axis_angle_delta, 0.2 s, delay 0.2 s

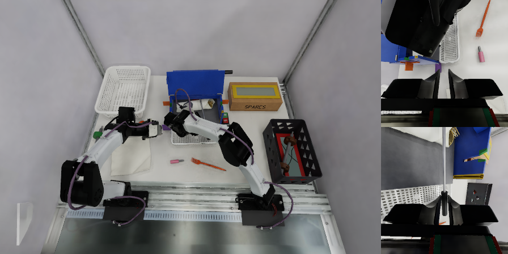R 339 -55 95, 65 -49 -58, 5 -73 68, 17. L 290 162 137, 27 -83 -48, -91 -6 -41, 20. Camera -171 2 960, 51 2 -86, 3 -100 0

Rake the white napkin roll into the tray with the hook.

right position: 0.3 -0.1 0.2; rotation: -0.23 -0.92 -0.32 1.4; gripper: 0.0
left position: 0.0 0.0 0.0; rotation: -0.74 -0.42 -0.53 0.1
